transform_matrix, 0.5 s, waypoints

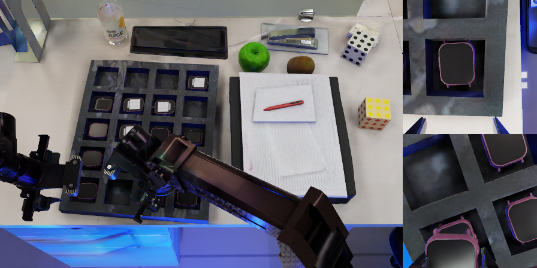R 292 110 66, 12 27 -96, 91 -42 -1, 38. L 298 305 70, 8 -31 -95, -99 8 -11, 50. Camera 1 0 914, 45 0 -90, 0 -100 -1
right matrix: 0.402 0.908 0.119 0.292 0.867 -0.420 0.270 0.110 0.295 -0.005 -0.955 0.066; gripper: 0.038
left matrix: -0.115 -0.990 0.083 0.298 -0.946 0.084 -0.314 0.305 0.304 -0.114 -0.946 0.070; gripper: 0.050

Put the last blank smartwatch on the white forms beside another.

right matrix: 0.516 0.841 0.165 0.296 0.801 -0.541 0.256 0.084 0.304 0.000 -0.953 0.077; gripper: 0.028
left matrix: -0.103 -0.990 0.092 0.302 -0.952 0.071 -0.299 0.279 0.290 -0.118 -0.950 0.067; gripper: 0.051
